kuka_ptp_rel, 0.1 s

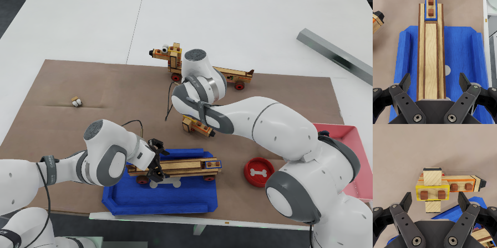R joints 32 28 2 -87 -1 114 64, 562 -7 107, 0 -1 -100, -47 -88 1, 85. L joints -65 -26 21 -158 -35 155 72, 318 71 124, 5 -56 -83, -99 -10 1, 87. Camera 0 -1 975, 51 1 -86, 6 -100 2

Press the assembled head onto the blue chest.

R: PTP_REL {A1 0.02, A2 0.13, A3 0.00, A4 -0.04, A5 -0.01, A6 0.18, A7 0.03}
R: GRIP(85.9)
L: PTP_REL {A1 -0.71, A2 0.58, A3 0.42, A4 0.09, A5 -0.90, A6 0.43, A7 0.77}
L: GRIP(87.6)
